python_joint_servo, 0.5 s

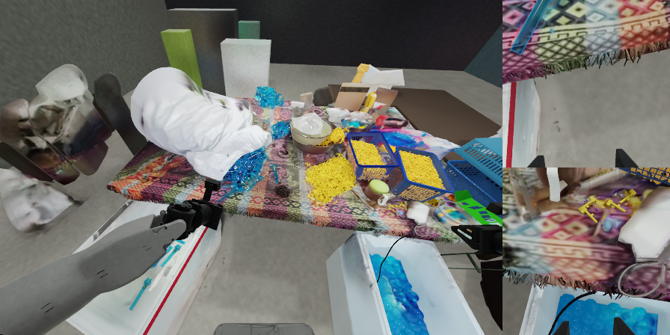R joints 44 -43 -46 117 -47 -50 15, 391 -597 194, 71 0 -71, 0 -100 0, 22. L joints 17 63 -39 -134 96 43 -52, 461 182 188, 58 -21 -79, -34 -94 0, 36. Torso joints -371. Base. Camera 161 59 715, 69 0 -72, 0 -100 0
right.servo_j([0.777, -0.745, -0.797, 2.041, -0.813, -0.878, 0.265])
right.gripper.move(0.022)
left.servo_j([0.292, 1.107, -0.687, -2.330, 1.679, 0.745, -0.906])
left.gripper.move(0.036)
torso.move(-0.371)
base.move(0.000, 0.000, 0.000)

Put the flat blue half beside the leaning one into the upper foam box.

left.gripper.move(0.035)
base.move(0.025, -0.003, 0.000)
